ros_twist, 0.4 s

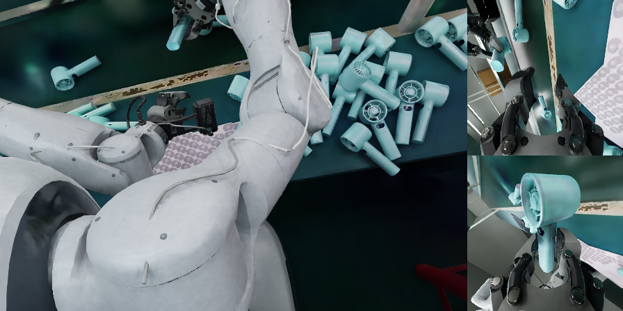R 516 -171 163, 10 71 -70, -41 -61 -68, 27. L 327 -139 151, 72 -23 -65, -65 11 -75, 29. Camera 12 -343 800, 24 14 -96, -15 -97 -18

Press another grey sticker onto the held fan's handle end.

right_twist: {linear: {x: 0.000, y: 0.000, z: 0.000}, angular: {x: 0.00, y: 0.00, z: 0.00}}
right_gripper: {position: 0.010}
left_twist: {linear: {x: -0.092, y: -0.019, z: -0.076}, angular: {x: 0.16, y: 0.42, z: -0.14}}
left_gripper: {position: 0.030}
